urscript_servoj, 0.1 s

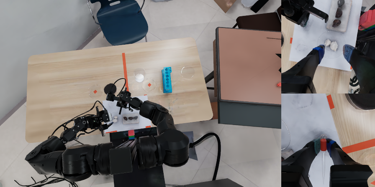R joints 36 1 -68 51 25 18 -57, 265 38 12, 7 18 -98, 94 -35 0, 9. L joints -7 -61 56 103 -21 -30 12, 161 102 86, 9 -62 -78, -99 -14 0, 35. Camera 68 -54 1015, 23 -4 -97, -14 -99 0
servoj([0.6203, 0.0090, -1.1917, 0.8956, 0.4444, 0.3212, -0.9964]) # right
rq_move(231) # right
servoj([-0.1143, -1.0704, 0.9687, 1.7937, -0.3613, -0.5292, 0.2034]) # left
rq_move(160) # left

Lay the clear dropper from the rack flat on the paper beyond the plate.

servoj([0.6264, 0.0101, -1.1844, 0.9101, 0.4564, 0.3243, -1.0252]) # right
rq_move(158) # right
rq_move(157) # left
